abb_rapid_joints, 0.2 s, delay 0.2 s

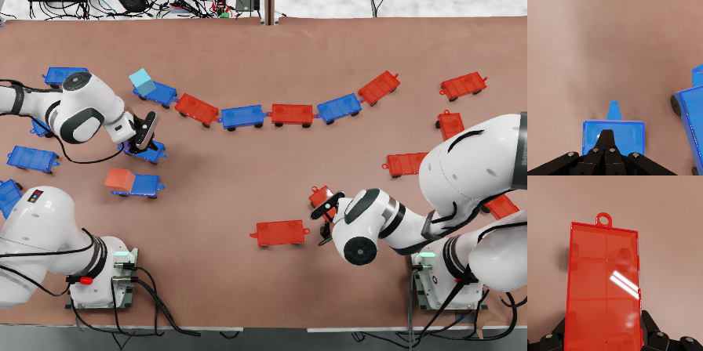R joints 31 11 42 -158 -75 145 105, 139 -209 27, 45 -8 -89, 54 -77 34, 69. L joints 74 31 -74 -155 44 154 69, 370 410 59, -6 -21 -98, -94 34 -1, 0. Camera -93 17 1041, 34 1 -94, 0 -100 -1
T_ROB_R: MoveAbsJ [30.7,10.5,42.3,-157.9,-75.2,145.0,104.7], vmax, fine, tool0;
T_ROB_R: g_MoveTo 69.1;
T_ROB_L: MoveAbsJ [73.9,30.6,-74.0,-155.1,44.1,153.8,69.1], vmax, fine, tool0;
T_ROB_L: g_MoveTo 0.0;

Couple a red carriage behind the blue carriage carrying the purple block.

T_ROB_R: MoveAbsJ [29.7,-0.8,47.1,-160.3,-56.0,148.6,89.8], vmax, fine, tool0;
T_ROB_R: g_MoveTo 29.2;
T_ROB_L: MoveAbsJ [70.9,30.6,-70.4,-154.6,45.2,154.3,68.8], vmax, fine, tool0;
T_ROB_L: g_MoveTo 0.4;
